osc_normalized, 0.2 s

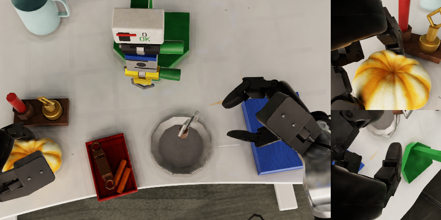R 261 -89 143, 7 84 -54, 100 -8 0, 38, tips 2 58 132, 0 107 127, -44 44 62. L 283 271 19, -5 -27 -96, -99 13 1, 81, tips 9 -30 132, 9 -124 135, -33 -36 59. Camera 65 55 777, 34 -6 -94, -18 -98 0

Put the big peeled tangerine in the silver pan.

[0.000, 0.000, 0.000, 0.000, 0.000, 0.000, 0.11, 0.000, 0.000, 0.000, 0.000, 0.000, 0.000, 0.000, 0.000, 0.000, 0.001, 0.001, 0.004, 0.001, 0.005, 0.006, 0.24, 0.000, 0.000, 0.000, 0.000, 0.000, 0.000, 0.000, 0.000, 0.000]
